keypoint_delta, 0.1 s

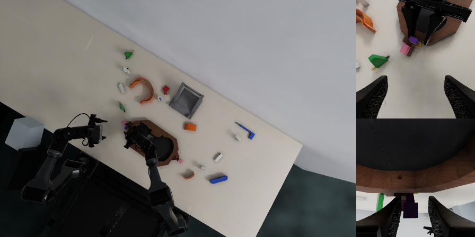R -287 1266 40, -62 67 41, -55 -1 -83, 36. L -392 1166 41, 48 87 13, -11 21 -97, 80. Camera 1314, -1 100 8, 100 1 0

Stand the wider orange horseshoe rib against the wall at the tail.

R517488491502499504497499496 L500500500499501496501499504
